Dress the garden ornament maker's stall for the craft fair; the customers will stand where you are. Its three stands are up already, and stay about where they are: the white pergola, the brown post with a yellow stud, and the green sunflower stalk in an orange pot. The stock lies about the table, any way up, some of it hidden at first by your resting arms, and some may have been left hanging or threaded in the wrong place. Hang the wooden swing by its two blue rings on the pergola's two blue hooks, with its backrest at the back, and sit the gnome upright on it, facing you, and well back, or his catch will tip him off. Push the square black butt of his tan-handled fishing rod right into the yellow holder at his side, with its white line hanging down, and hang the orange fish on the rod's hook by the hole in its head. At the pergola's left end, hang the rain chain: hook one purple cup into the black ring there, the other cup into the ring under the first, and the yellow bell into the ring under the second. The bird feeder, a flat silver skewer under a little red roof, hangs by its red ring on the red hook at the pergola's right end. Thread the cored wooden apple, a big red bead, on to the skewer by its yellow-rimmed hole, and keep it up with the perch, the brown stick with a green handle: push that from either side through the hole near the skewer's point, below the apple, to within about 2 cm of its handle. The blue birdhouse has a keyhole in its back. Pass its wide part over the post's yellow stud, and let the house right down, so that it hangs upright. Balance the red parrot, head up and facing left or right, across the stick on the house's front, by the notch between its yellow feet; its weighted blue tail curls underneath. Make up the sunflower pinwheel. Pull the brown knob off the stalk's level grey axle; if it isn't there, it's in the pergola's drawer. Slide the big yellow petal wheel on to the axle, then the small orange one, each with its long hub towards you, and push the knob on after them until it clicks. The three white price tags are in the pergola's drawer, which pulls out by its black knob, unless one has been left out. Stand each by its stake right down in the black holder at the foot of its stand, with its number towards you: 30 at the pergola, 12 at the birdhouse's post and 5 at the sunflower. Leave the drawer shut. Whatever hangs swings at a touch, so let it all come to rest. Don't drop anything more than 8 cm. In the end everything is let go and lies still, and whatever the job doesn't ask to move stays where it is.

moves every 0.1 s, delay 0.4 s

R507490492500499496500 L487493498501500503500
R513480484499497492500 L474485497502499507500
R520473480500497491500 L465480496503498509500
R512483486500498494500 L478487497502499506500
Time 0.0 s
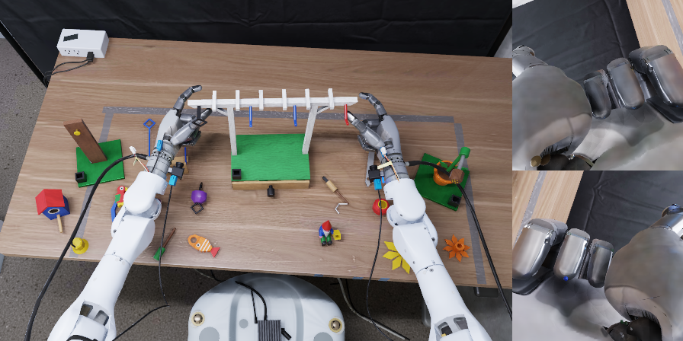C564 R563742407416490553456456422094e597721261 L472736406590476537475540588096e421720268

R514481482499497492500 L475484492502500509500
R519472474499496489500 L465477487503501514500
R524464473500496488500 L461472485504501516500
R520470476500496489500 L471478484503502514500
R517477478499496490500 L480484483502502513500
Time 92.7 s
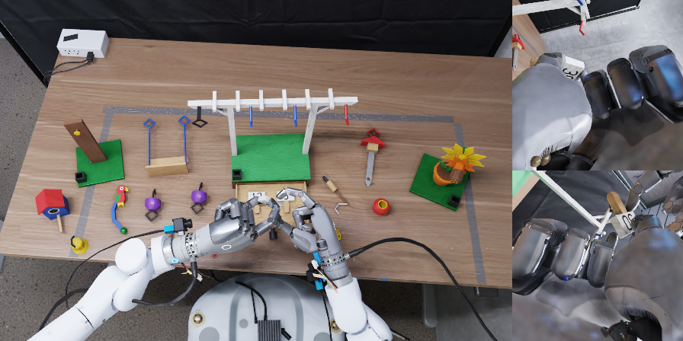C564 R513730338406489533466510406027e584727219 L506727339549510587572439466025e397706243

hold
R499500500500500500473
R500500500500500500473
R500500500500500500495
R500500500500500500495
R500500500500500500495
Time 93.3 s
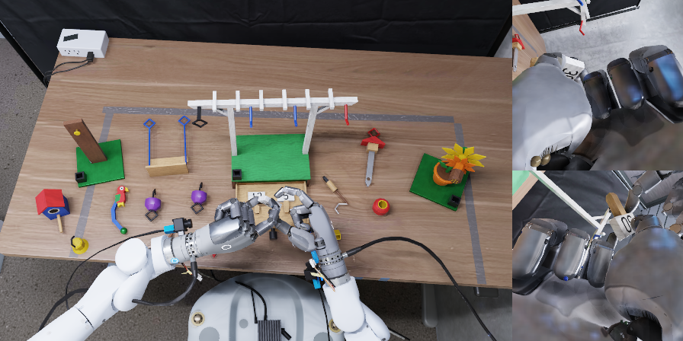C564 R512730338406489533466510406008e584727220 L506727339549510587572439466025e397706243

hold
hold
hold
hold
L500500500500500500514
L500500500500500500513
L500500500500500500512
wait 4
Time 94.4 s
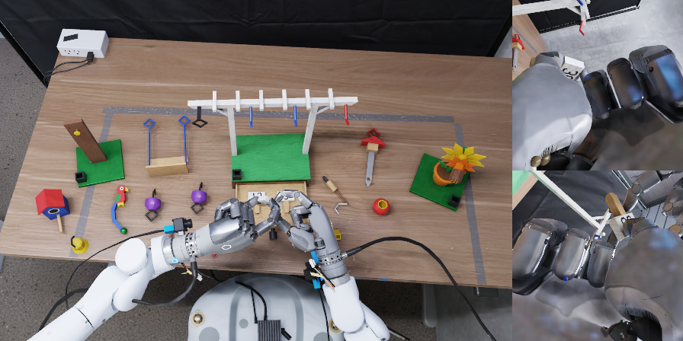C564 R512730338406489533466510406008e584727221 L506727339549510587572439466033e396705242

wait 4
R494505510499498495495 L493499486
R489511519497495491495 L487497473
R486512524497494488495 L485497463
R492504515499496493495 L490501475
R490504517499495492495 L485499485496499500500
R485512523497493488495 L477493489495498498500e484470496
R487508523498494489495 L479493489496498498500
R487507524499494490495 L483497494492497497500
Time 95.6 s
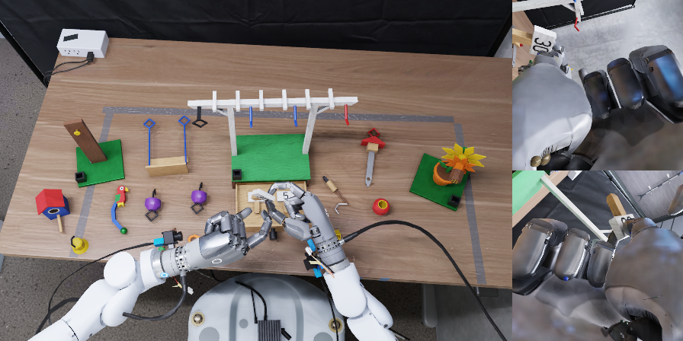C564 R508735345404501528472509404008e586728225 L501725330549509587572440466033e393699238

R484512526497493488495 L482495500489495494500
R487510524498494489495 L486495501491496495500
R486507524498494489495 L484495503490496495500
R484513527497493487495 L479491508488495494500e496483488
R486509524498494489495 L482492506491496496500e500491482
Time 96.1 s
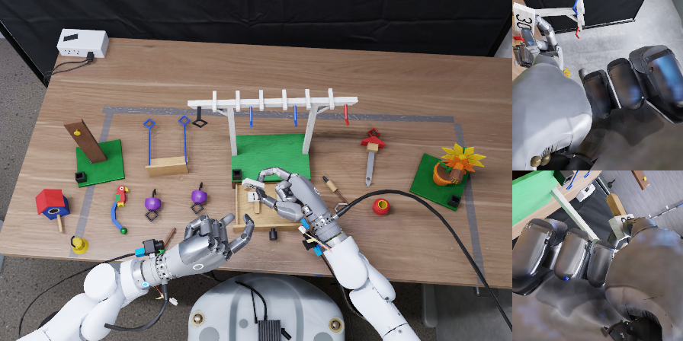C564 R502741355403520517484507402008e588728236 L491722328545516588570433476033e387688236

R486508526499494489495 L480491506491495495500
R483512527497493487495 L477490508489494493500
R486509525498494489495 L482492506490496495500e501493481
R492499514500497495495 L480492506489496494500e503496475
R497500504 L471486512487492492500
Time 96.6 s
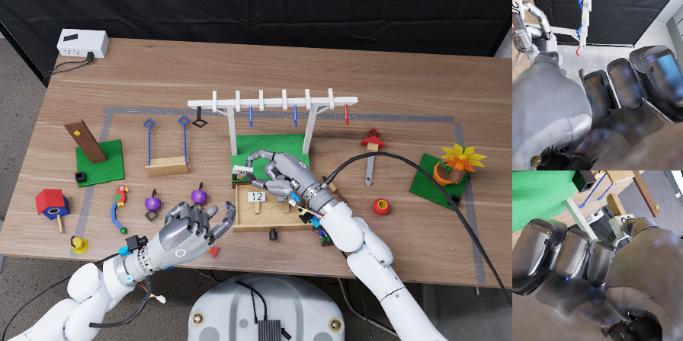C564 R495748368409541504497503400008e588727253 L481718333538529588564423497033e384680232

L468485512486492492500
L469488509485492492500
L468491508485492492500
L468491506486492492500
L468493505486492492500e506494479
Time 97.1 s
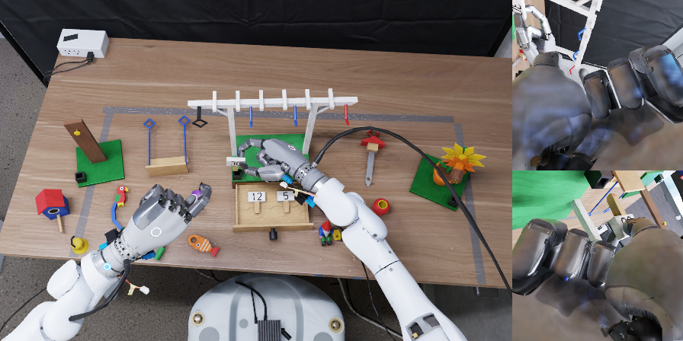C564 R492750375413550498502500400008e586725262 L469712339534544583553418522033e384675223

L468494504486492492500
L468494503486492491500
L468495503486492492500
L468497503486492492500
L467496503486493492500
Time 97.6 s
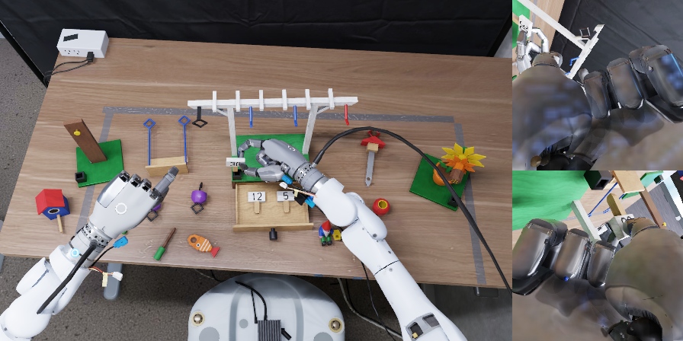C564 R492750375413550498502500400008e586725262 L453709343530561573535422551033e386670214

L466498502485492492500
L466498501485492493500
L467500499486492493500
L466502499486492493500e502497495
L465505497485492492500e502497495
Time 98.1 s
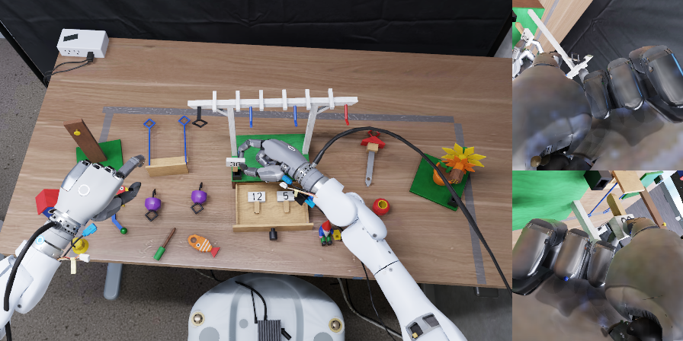C564 R492750375413550498502500400008e586725262 L440707345532573560517433572033e386666209

L465503496486492492500
L465504495486492492500
L466508492485492492500
L466509492485492492500
L467509492485492492500
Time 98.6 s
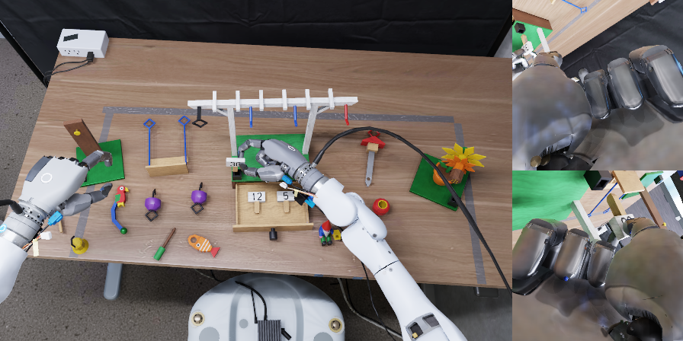C564 R492750375413550498502500400008e586725262 L423708345537583542496456590033e387663207

L479505495491495496500
L481505496492496497500
L482506495491496495500
L479506496491495496500e498501503
L487504498495497498500e500503502
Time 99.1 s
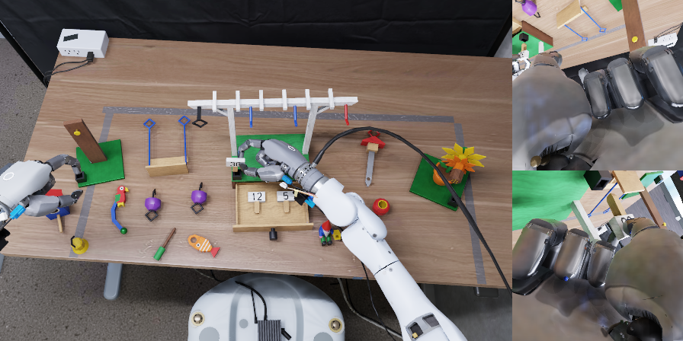C564 R492750375413550498502500400008e586725262 L409711343543586527481479596033e386659207

L490501499497497498500
L490502498495497497500
L489502498495498497500
L490502499496498498500
L492503498496498498500
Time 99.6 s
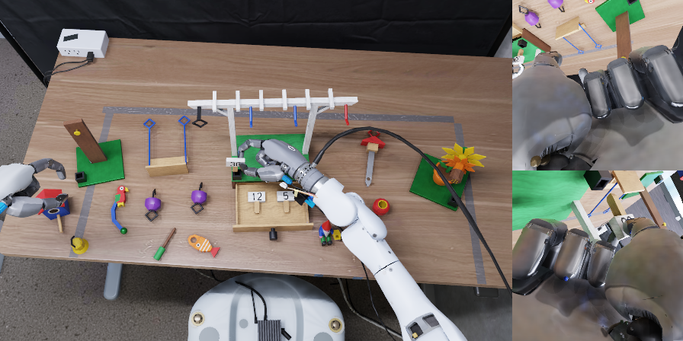C564 R492750375413550498502500400008e586725262 L402714341547586519474493596033e386658209

L492503498496498498500
L492503498497498498500
L493502498497498499500
L496502499
hold
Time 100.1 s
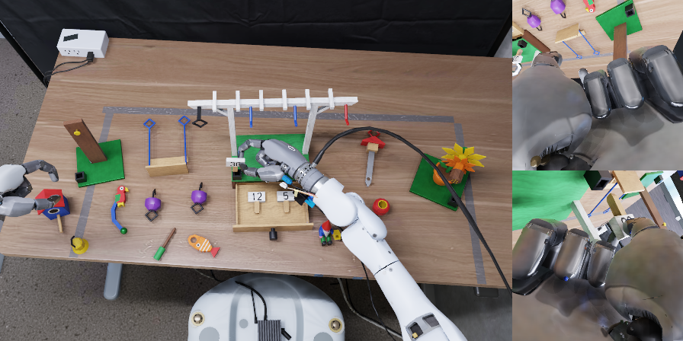C564 R492750375413550498502500400008e586725262 L398714340550585514470501596033e385658210

hold
hold
hold
hold
hold
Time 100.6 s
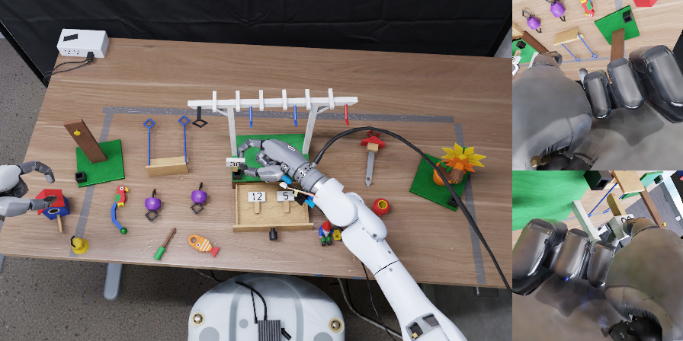C564 R492750375413550498502500400008e587725263 L396715340551585513469505595033e385657211

hold
R501501501501498496495
R502502501501497493495
R503499502501498495495
R501497501
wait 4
R501503500
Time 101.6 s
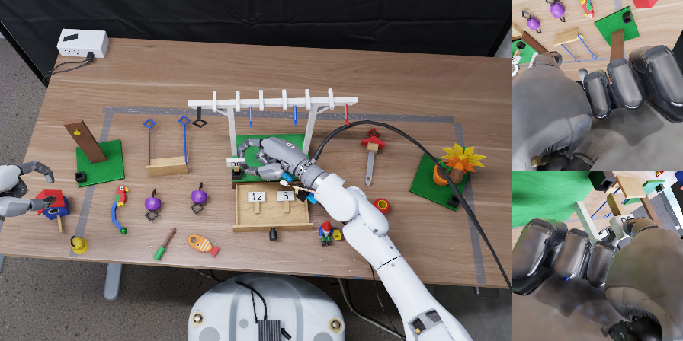C564 R492751375417555496505501400008e588724264 L396715340551585513468505595033e385657211

R501506500500499499495
R501507500
R501506501
R501506501
R500506501
R500505500
R499505500
R499505500
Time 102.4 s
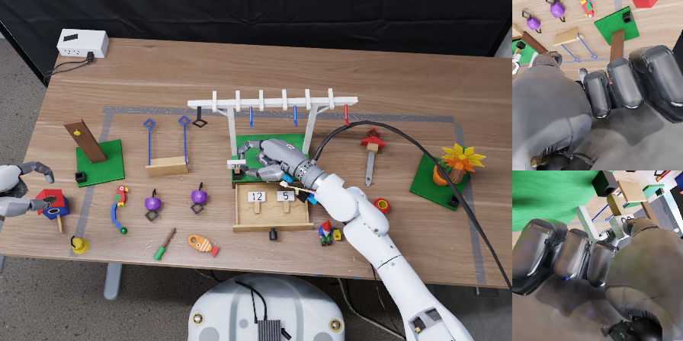C564 R493753375417556495506501400008e588724265 L396715340551585513468505595033e385657211

R500507500
R500507501
R501508501
R501508501
R501508501
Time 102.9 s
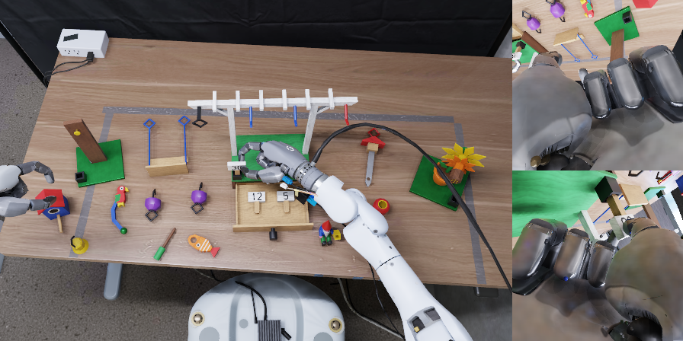C564 R492755375417556495506501400008e587724265 L396715340551585513468505595033e385657211

R501508501
R501507501
R501507501
R501505501
R501504501
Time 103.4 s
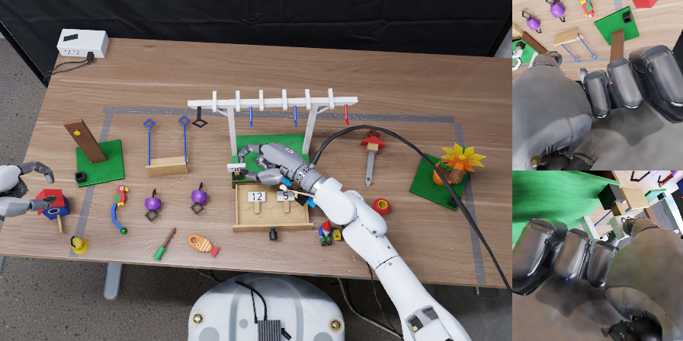C564 R492758375417556495506501400008e586724266 L396715340551585513468505595033e385657211

R501504500
R501504500
R500500500
hold
hold
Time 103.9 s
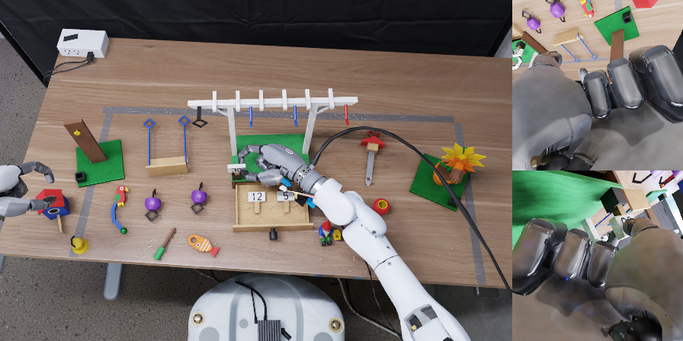C564 R492759375417555495506501400008e586724266 L396715340551585513468505595033e385657211

hold
hold
R500500500500500501528
R500500500500500501528
R500500500500500500519
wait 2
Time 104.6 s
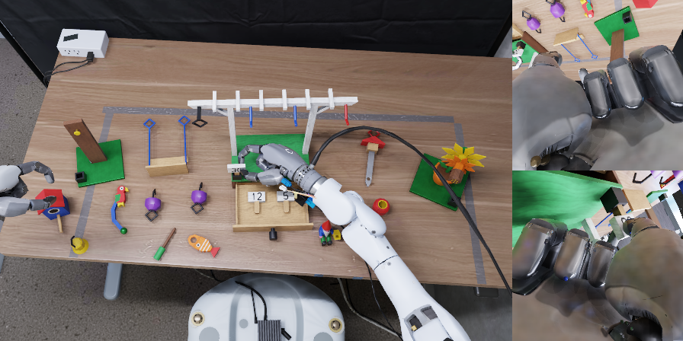C564 R492759375417556495506501400013e586724266 L396715340551585513468505595033e385657211

hold
hold
hold
hold
hold
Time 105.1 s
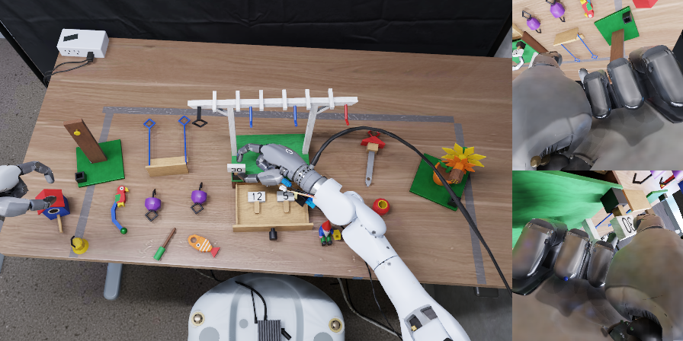C564 R492759375417556495506501400031e587723266 L396715340551585513468505595033e385657211

hold
R520487502
R539474503
R536480502506497496500
R519493496510492493500
R505501492511489491500
R503502495512489489500
R501502494512488489500
R501502494512488490500
R501503494512489490500
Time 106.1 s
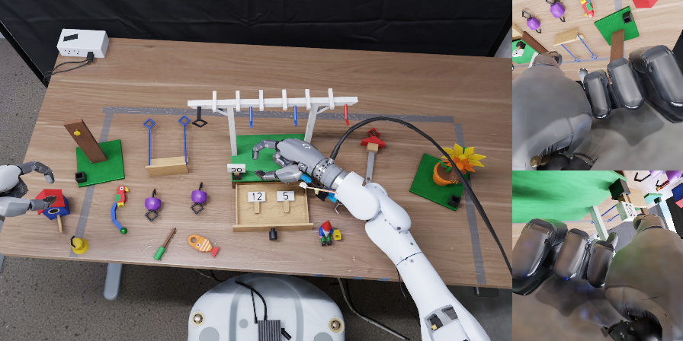C564 R503753373422563493516510402031e594720267 L396715340551585513468505595033e385657211

R501503494512489489500
R500503493512488489500
R500502493513488490500
R500502494513488490500
R501503493512488490500
